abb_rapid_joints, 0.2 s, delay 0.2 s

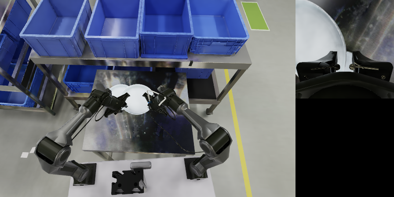R joints 35 92 -76 6 57 72, 301 -70 155, 23 29 -93, 60 71 37, 3. L joints -30 90 -74 -11 58 -62, 300 86 167, 21 -30 -93, -54 76 -37, 26. Camera -97 -35 965, 49 -2 -87, -4 -100 0
T_ROB_R: MoveAbsJ [35.3,92.2,-75.5,5.8,57.1,72.4], vmax, fine, tool0;
T_ROB_R: g_MoveTo 3.2;
T_ROB_L: MoveAbsJ [-30.5,90.0,-73.8,-10.5,58.1,-61.9], vmax, fine, tool0;
T_ROB_L: g_MoveTo 25.9;

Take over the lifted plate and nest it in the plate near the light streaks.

T_ROB_R: MoveAbsJ [35.3,92.2,-75.4,5.8,57.1,72.4], vmax, fine, tool0;
T_ROB_R: g_MoveTo 0.0;
T_ROB_L: MoveAbsJ [-30.8,91.0,-73.3,-9.6,56.8,-62.3], vmax, fine, tool0;
T_ROB_L: g_MoveTo 26.1;
